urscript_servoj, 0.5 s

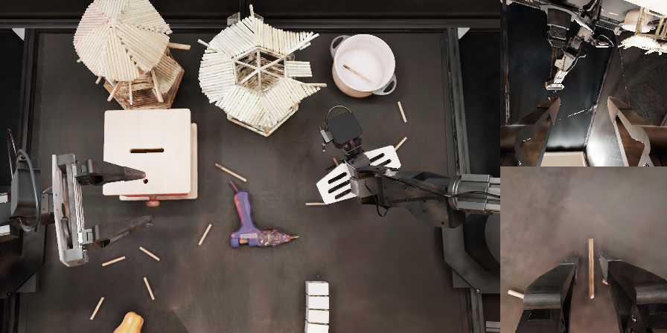R joints -14 2 48 -32 30 75, 133 -184 13, 30 14 -94, 45 -90 1, 21. L joints 8 -40 69 -4 -23 -6, 57 143 244, 18 -98 -9, 96 19 -21, 58. Camera -2 -3 871, 16 -1 -99, -1 -100 1
servoj([-0.2499, 0.0387, 0.8322, -0.5599, 0.5322, 1.3119]) # right
rq_move(164) # right
servoj([0.1475, -0.6999, 1.2091, -0.0757, -0.3966, -0.1021]) # left
rq_move(3) # left

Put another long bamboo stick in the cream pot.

servoj([-0.2507, 0.0422, 0.8380, -0.5722, 0.5211, 1.3264]) # right
rq_move(255) # right
